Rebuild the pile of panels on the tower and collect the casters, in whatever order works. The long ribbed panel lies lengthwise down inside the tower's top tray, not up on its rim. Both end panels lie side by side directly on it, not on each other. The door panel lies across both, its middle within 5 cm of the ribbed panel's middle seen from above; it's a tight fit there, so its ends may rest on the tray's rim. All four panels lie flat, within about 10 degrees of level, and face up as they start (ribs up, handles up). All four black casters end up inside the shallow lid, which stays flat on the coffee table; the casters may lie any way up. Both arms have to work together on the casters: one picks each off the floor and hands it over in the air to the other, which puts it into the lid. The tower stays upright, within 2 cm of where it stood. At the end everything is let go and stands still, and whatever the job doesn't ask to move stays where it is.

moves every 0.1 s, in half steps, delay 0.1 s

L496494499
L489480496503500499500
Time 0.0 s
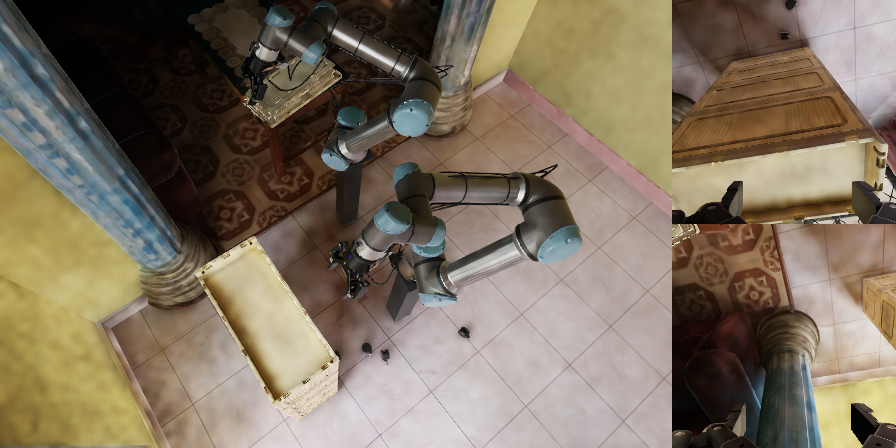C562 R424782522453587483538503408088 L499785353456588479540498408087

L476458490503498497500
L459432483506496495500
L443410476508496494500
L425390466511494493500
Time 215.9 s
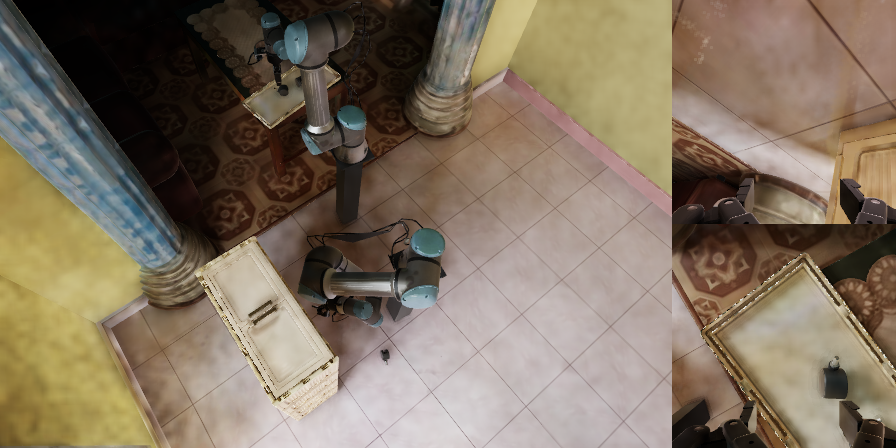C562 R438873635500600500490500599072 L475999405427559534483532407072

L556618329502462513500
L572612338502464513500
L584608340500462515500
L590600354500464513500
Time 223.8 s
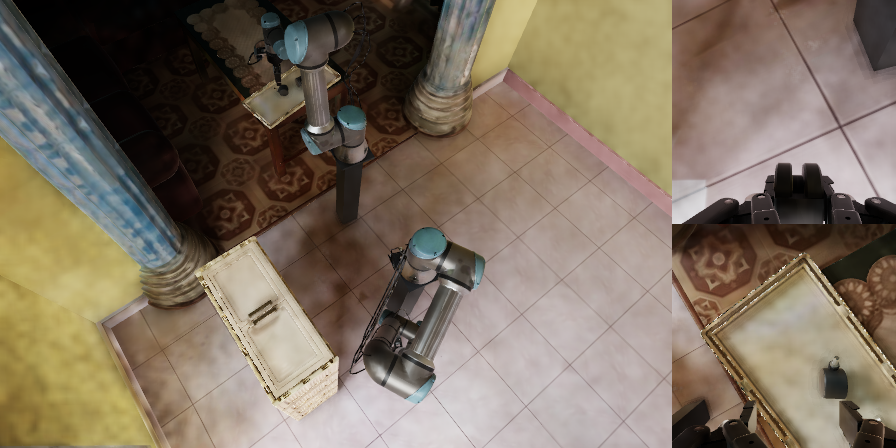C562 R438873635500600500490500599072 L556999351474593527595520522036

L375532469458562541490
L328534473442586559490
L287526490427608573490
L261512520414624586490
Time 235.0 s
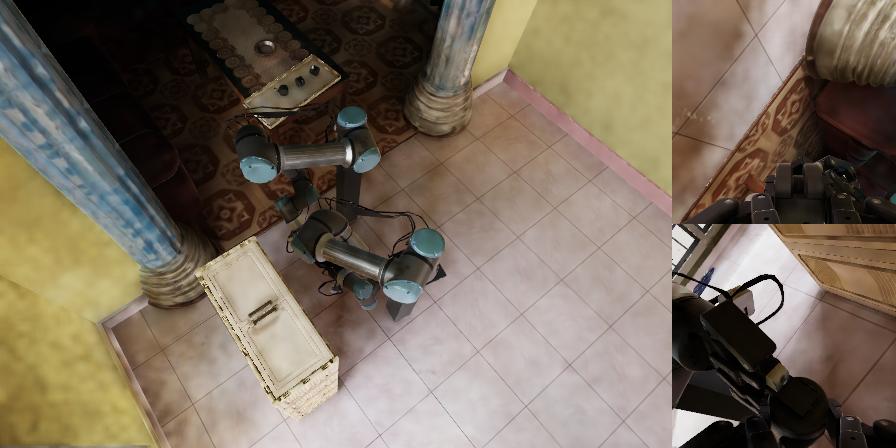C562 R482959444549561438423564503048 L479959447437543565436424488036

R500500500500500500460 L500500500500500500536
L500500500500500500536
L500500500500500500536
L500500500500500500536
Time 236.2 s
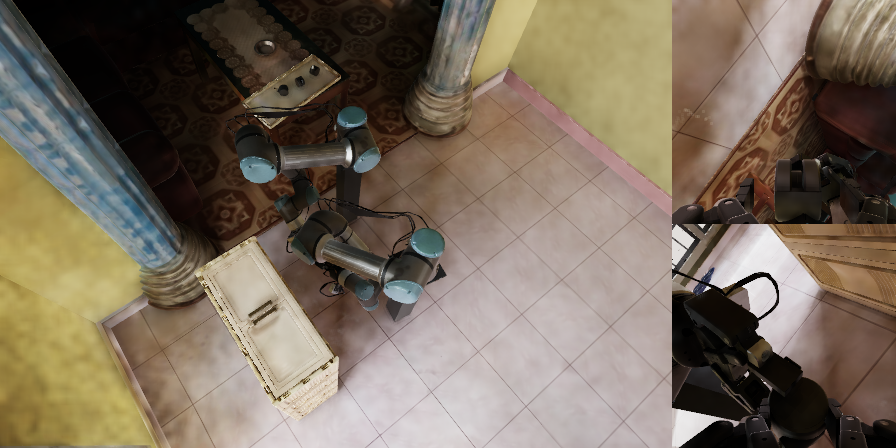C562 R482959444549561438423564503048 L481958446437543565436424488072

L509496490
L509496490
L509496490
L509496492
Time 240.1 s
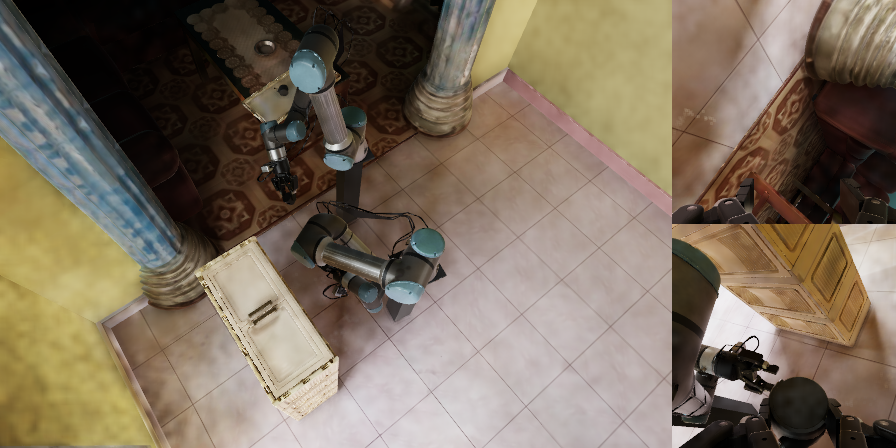C562 R453894490520570432426556536048 L484956442437543565436424488072

R508446536506514502490
R504472520504508501490
R503486509
R501494504
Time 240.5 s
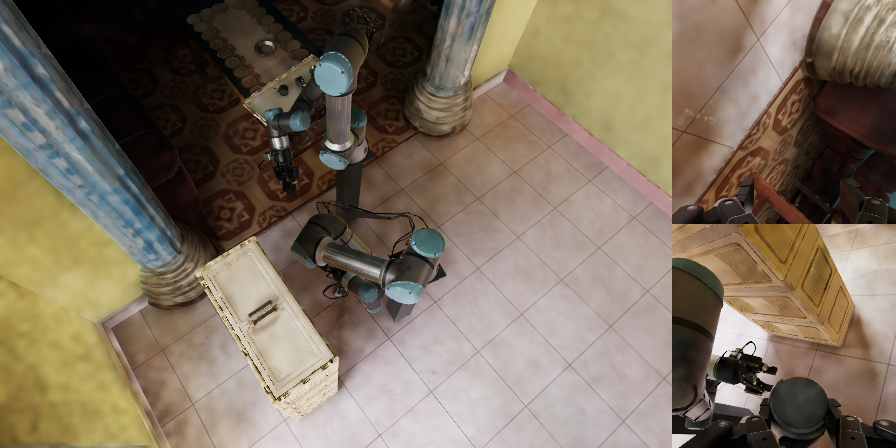C562 R454887494516572432427555541048 L484956442437543565436424488072

hold
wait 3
R481504526504502501490
R433516592515508507490
R369532698534516511490
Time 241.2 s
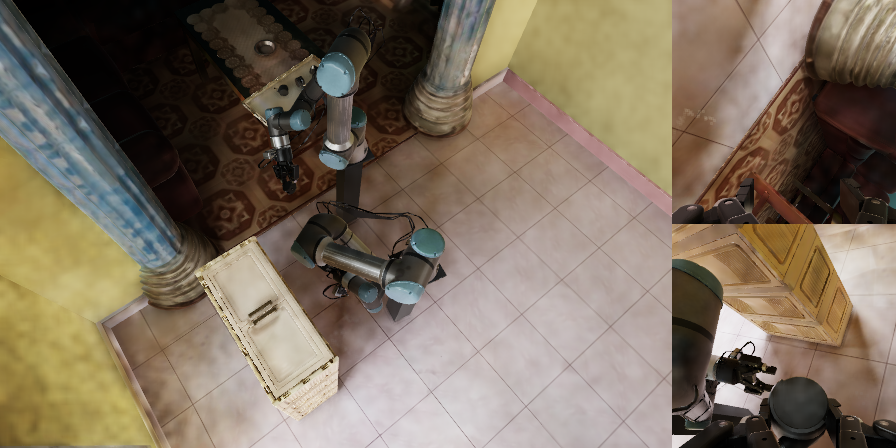C562 R453887496515573433428554543048 L484956442437543565436424488072

R377530686532516510490
R341542794551524512490
R379532739539520508490
R413524684530516505490
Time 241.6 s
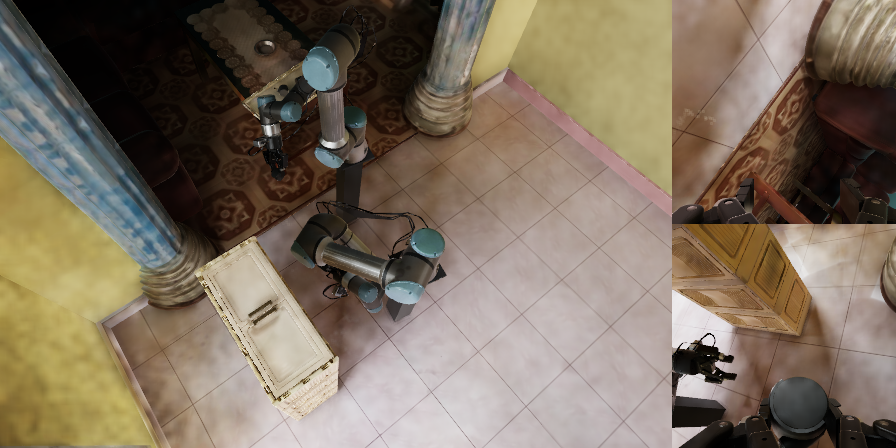C562 R434892526505584446430541558048 L484956442437543565436424488072

R401532783544524506490
R426526728536520505490
R419534865556532503490
R445526797546526502490
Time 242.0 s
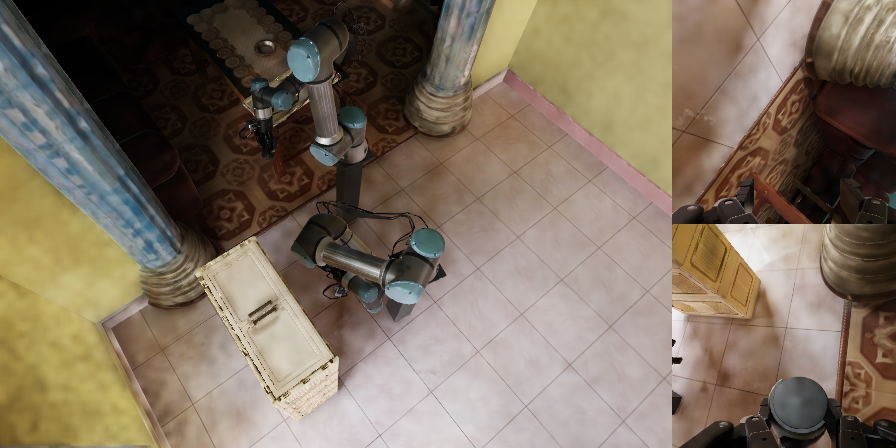C562 R425895552500591459434531568048 L484956442437543565436424488072

R464520730534520500490
R485522810545528495490
R493516743535522496490
R517518832549532492490
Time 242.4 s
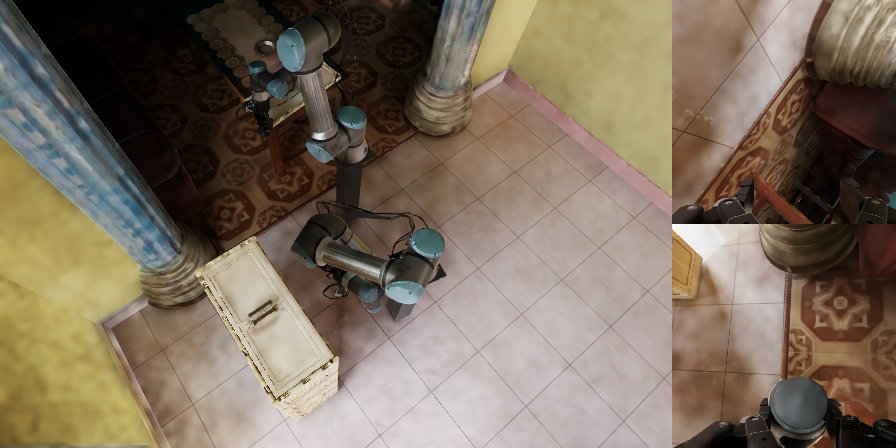C562 R421898590497597478443517581048 L484956442437543565436424488072

R521514760538524493490
R542512788540528492490
R537508711530522492490
R539506682525520493490
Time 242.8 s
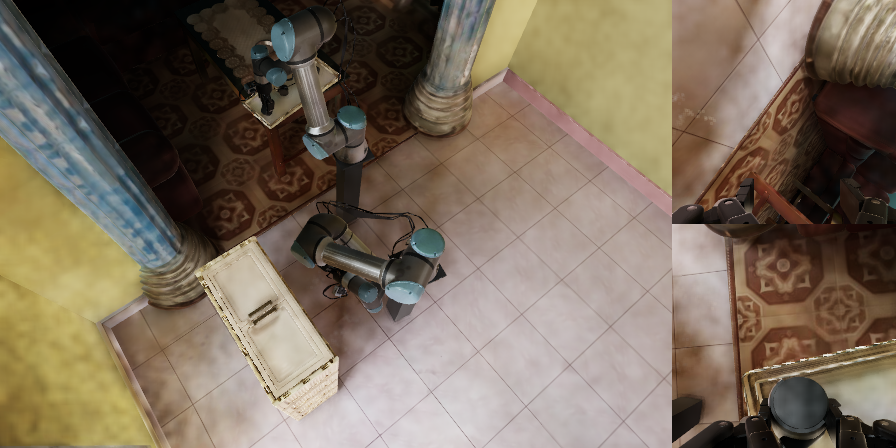C562 R424899620498600493452506587048 L484956442437543565436424488072

R529504620516512495490
R518502575511508497490
R510502543507504498490
R504502522
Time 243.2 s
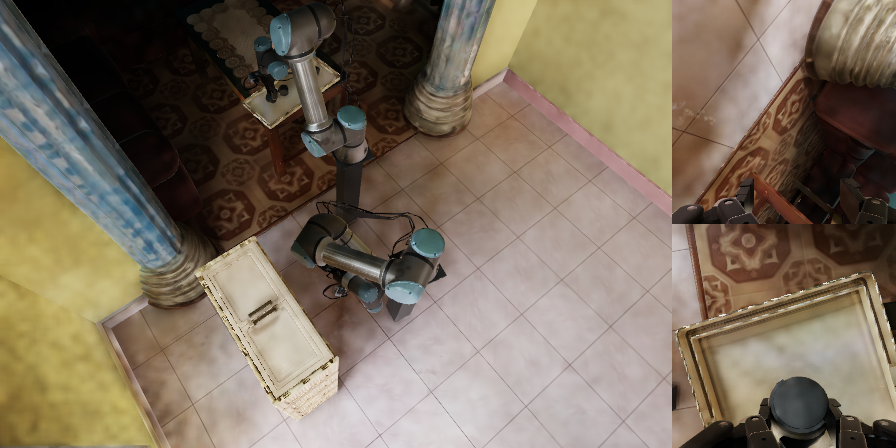C562 R427900634500600500457500590048 L484956442437543565436424488072

R501502511
R500502506
hold
hold
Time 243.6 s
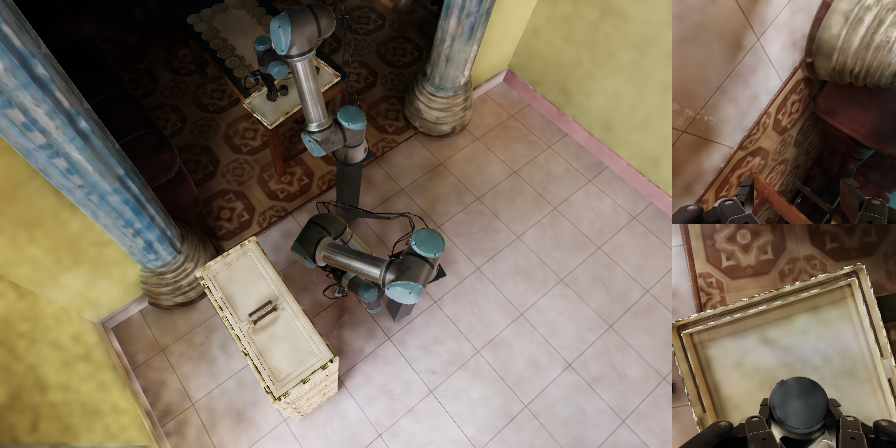C562 R427900635500600500457500590048 L484956442437543565436424488072

R499508502
R500516500
R500524500
R501530498
R501532498
R501534496
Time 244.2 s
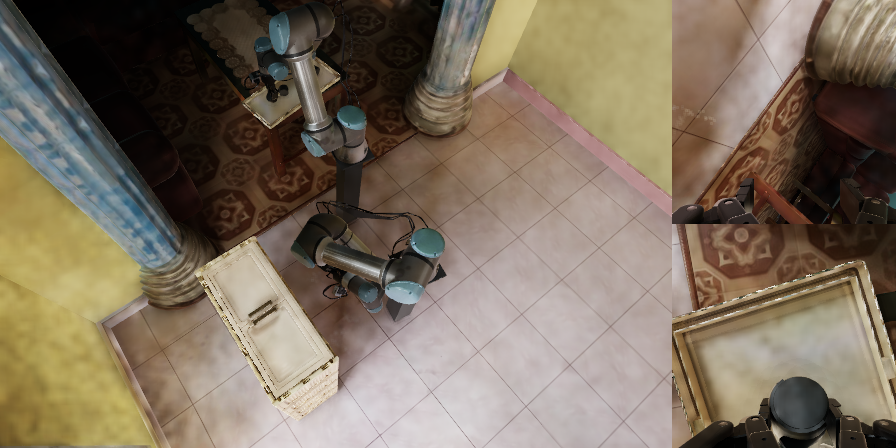C562 R427903635500600501457499590048 L484956442437543565436424488072

R501526496
R501518496
R501510496498500499525
R501506496498500499525
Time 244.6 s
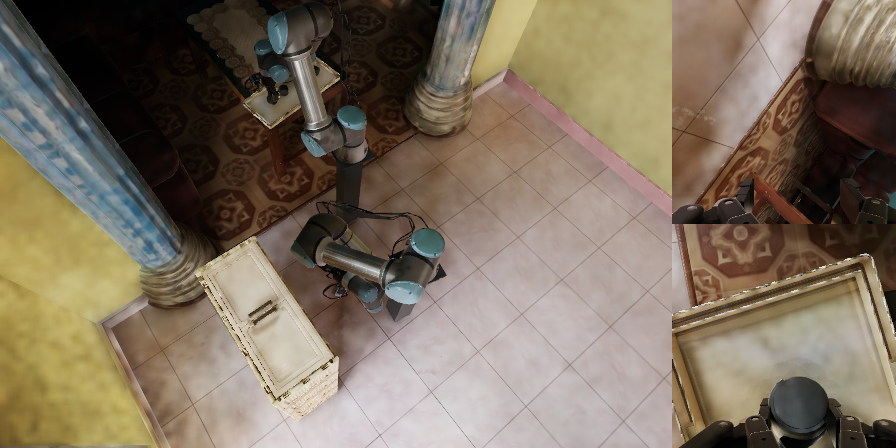C562 R427906635500600501457500590048 L484956442437543565436424488072

R501502496498500499525
R501500498498500499525
R501470498500500500524
R498442499499500502507
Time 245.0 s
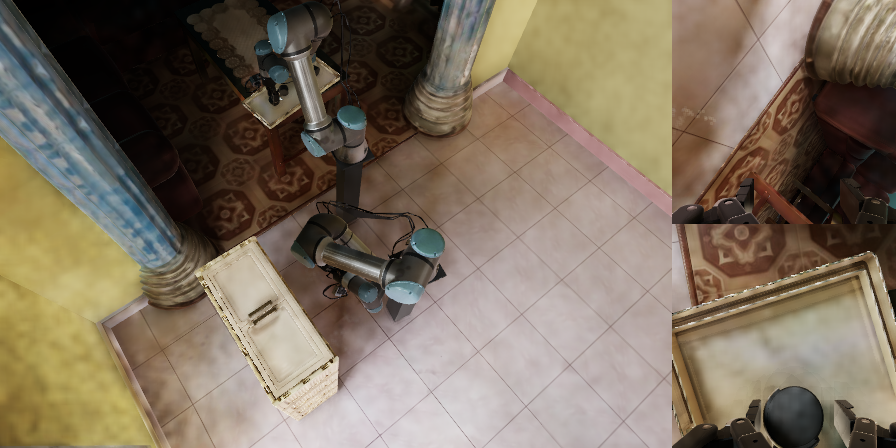C562 R428906635501600500457500590073 L484956442437543565436424488072

R498404499
R498374499
R498348499
R498330499
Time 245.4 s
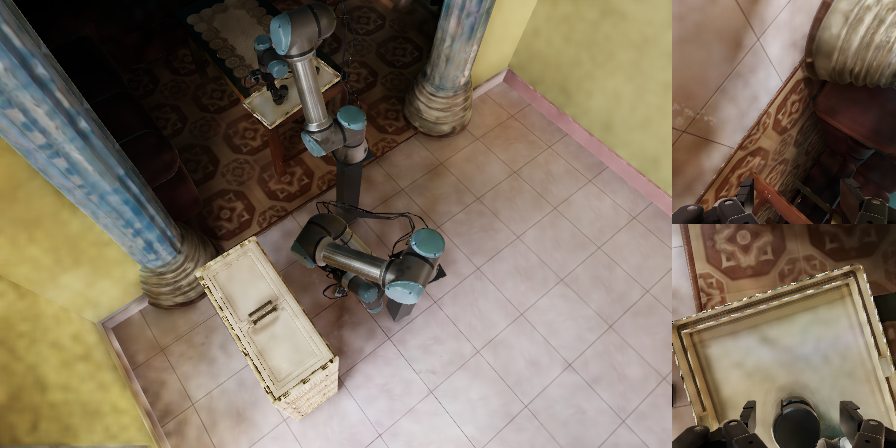C562 R427895635500600500457500590072 L484956442437543565436424488072

R501336498
R501348498
R501388498
R501424498
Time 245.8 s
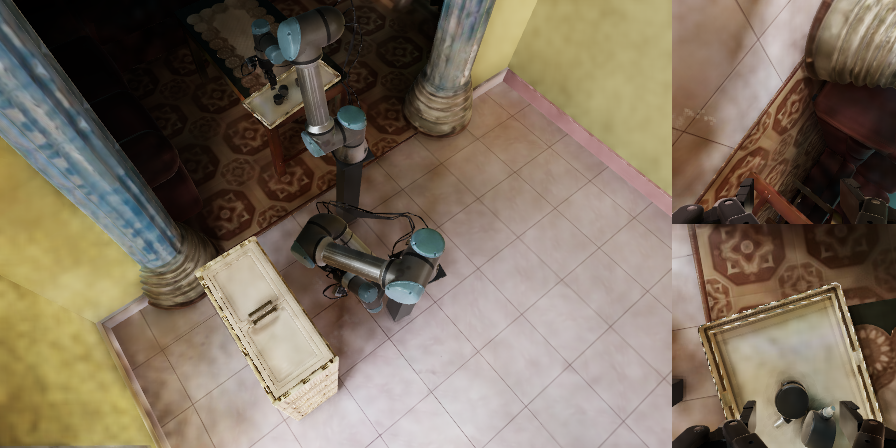C562 R427877635500600500457500590072 L484956442437543565436424488072

R499456497
R499476497
R499486497
R499490497
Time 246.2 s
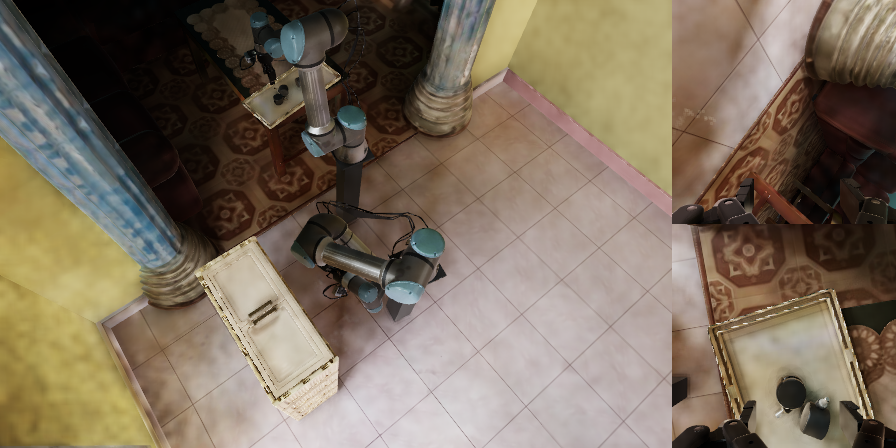C562 R427872635500600500457500590072 L484956442437543565436424488072

R499492497
R498494499
R498496499
hold
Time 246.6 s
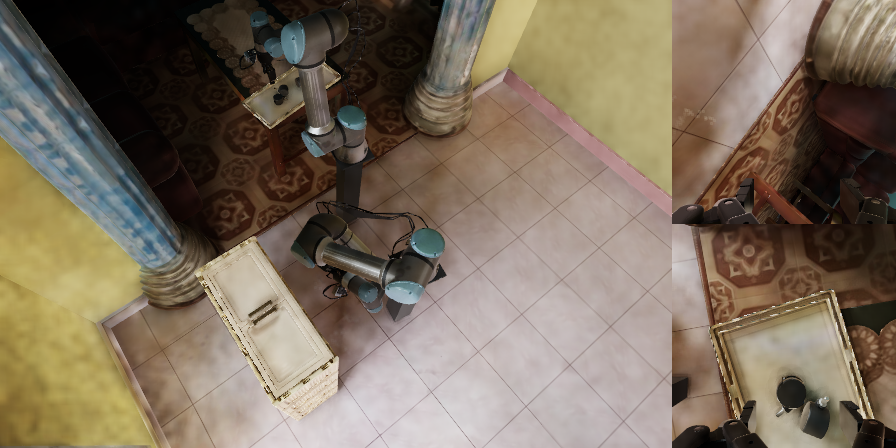C562 R427871635500600500457500590072 L484956442437543565436424488072

hold
hold
hold
hold
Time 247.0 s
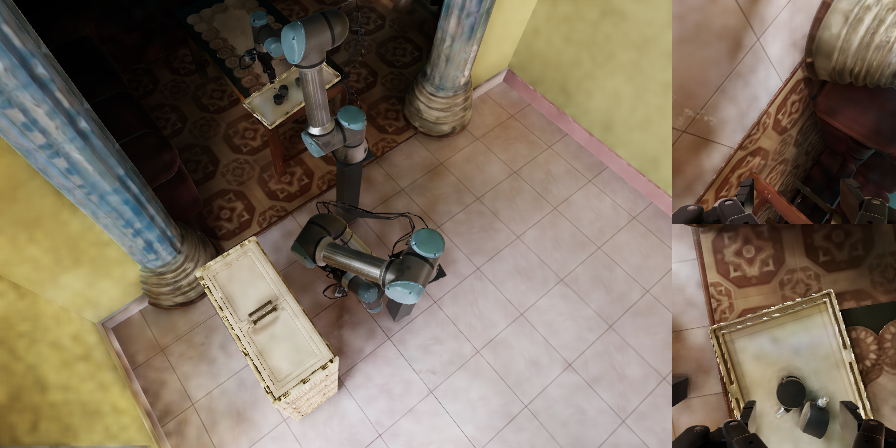C562 R427871635500600500457500590072 L484956442437543565436424488072

hold
hold
hold
hold
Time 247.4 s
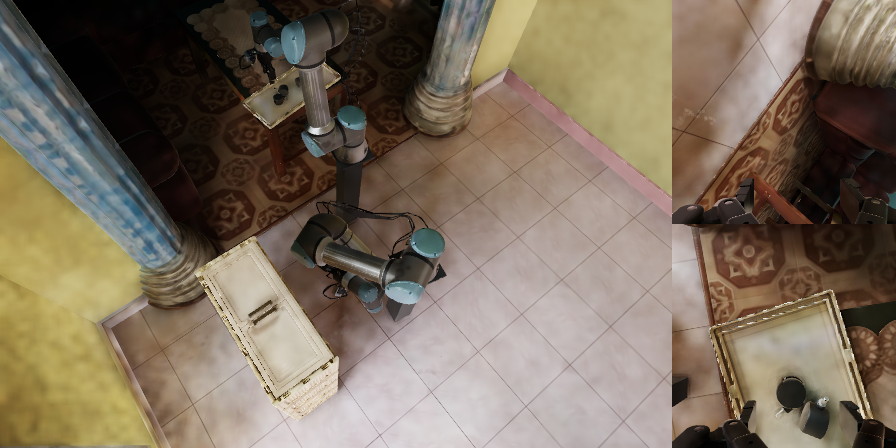C562 R427871635500600500457500590072 L484956442437543565436424488072

hold
hold
hold
hold
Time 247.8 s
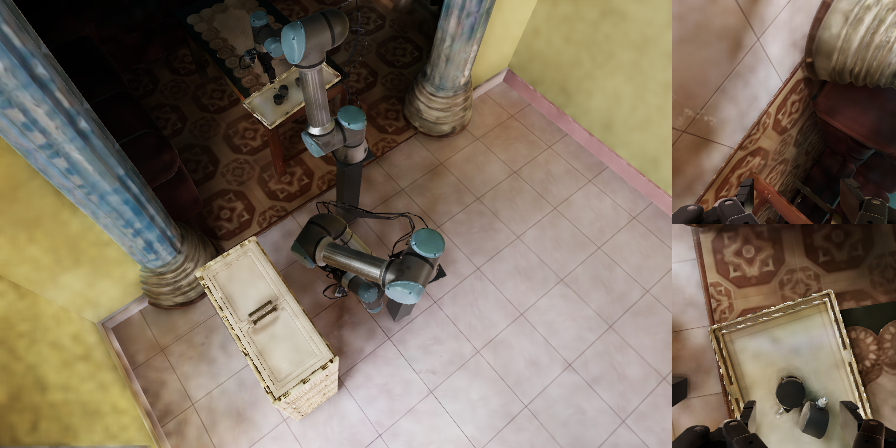C562 R427871635500600500457500590072 L484956442437543565436424488072

done
